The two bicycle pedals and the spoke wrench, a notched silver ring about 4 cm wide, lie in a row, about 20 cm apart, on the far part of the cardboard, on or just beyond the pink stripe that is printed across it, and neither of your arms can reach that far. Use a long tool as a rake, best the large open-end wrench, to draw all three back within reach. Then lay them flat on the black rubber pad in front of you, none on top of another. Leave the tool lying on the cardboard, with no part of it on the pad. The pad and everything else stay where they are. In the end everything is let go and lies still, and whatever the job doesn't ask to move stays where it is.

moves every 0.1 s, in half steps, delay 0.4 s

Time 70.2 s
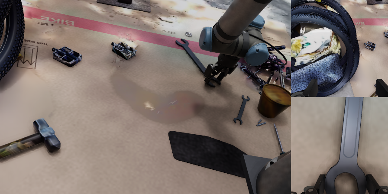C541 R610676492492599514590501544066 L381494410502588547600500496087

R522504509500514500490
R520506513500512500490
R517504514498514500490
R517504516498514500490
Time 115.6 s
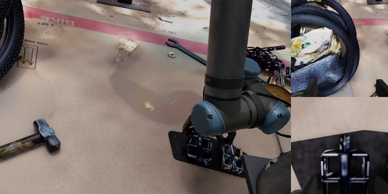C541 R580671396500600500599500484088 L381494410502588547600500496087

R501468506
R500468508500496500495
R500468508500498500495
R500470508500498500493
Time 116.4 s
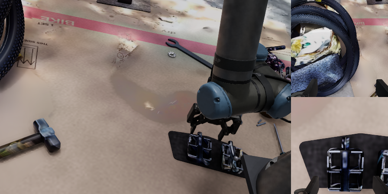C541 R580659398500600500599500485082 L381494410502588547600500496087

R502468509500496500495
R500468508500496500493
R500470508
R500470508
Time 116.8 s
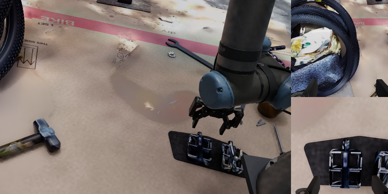C541 R580654400500600500599500487081 L381494410502588547600500496087

R502470509
R500468510500498500495
R500468508500496500495
R500470508500496500493
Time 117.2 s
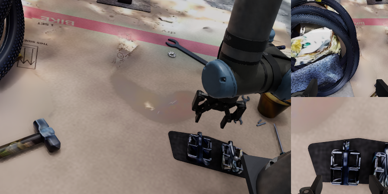C541 R580649401500600500599500488074 L381494410502588547600500496087

R502474509
R501484506
R501492504
hold
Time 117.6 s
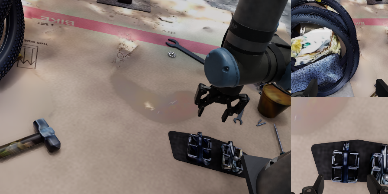C541 R579643403500600500600500490068 L381494410502588547600500496087

hold
R499500504
R494506517
R489514537
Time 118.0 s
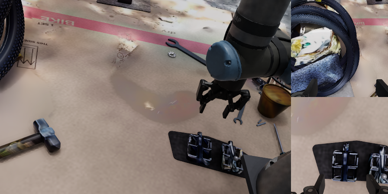C541 R580641404500600500600500490067 L381494410502588547600500496087

R483522556
R479530573500498500500
R475536591500496500500
R473540605
R470544618500496500500
R470546628500496500500
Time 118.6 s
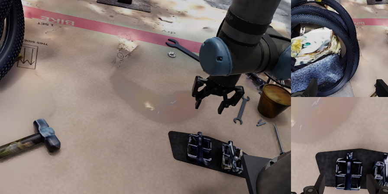C541 R576645413500600500600500490067 L381494410502588547600500496087

R470548637500494500500
R470548643
R471548647498494500500
R476546646
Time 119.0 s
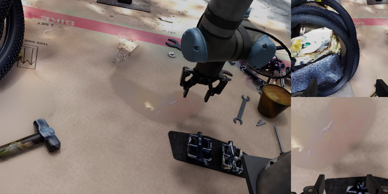C541 R571652435500600500600500493067 L381494410502588547600500496087

R480544647500494500500
R484542644500494500500
R487538641500494500500
R493532634498494500500
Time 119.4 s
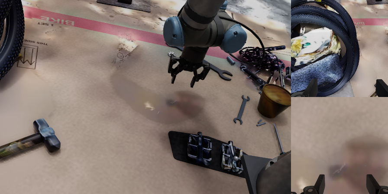C541 R565661462500600500600500497067 L381494410502588547600500496087

R497528627
R501524617500494498500
R504522606500494498500
R509518594500494500500
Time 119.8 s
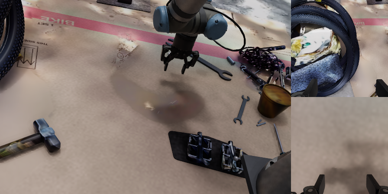C541 R562667489500600500600500500067 L381494410502588547600500496087

R511514585
R514512573498496500500
R514508563
R517506551500494500500
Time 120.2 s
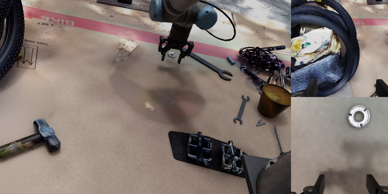C541 R562671510500600500600500504067 L381494410502588547600500496087

R515504541
R513504532
R511504525
R510504517498498500500
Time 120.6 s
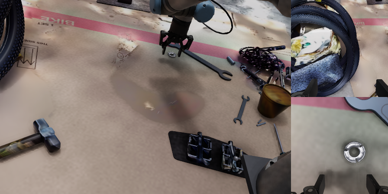C541 R564672523500600500600500506067 L381494410502588547600500496087

R508504508
R506504501
R502502499
hold
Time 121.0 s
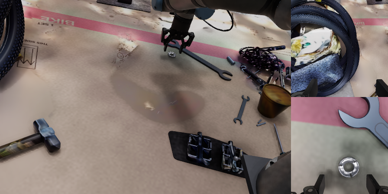C541 R566672528500600500600500507067 L381494410502588547600500496087

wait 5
R503508507
R503514513
R503522513
R502522509
R501520502
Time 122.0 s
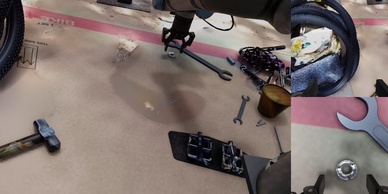C541 R567672529500600500600500508067 L381494410502588547600500496087

R500516500
R500508500500500500460
R500504502500500500460
R500500500500500500460
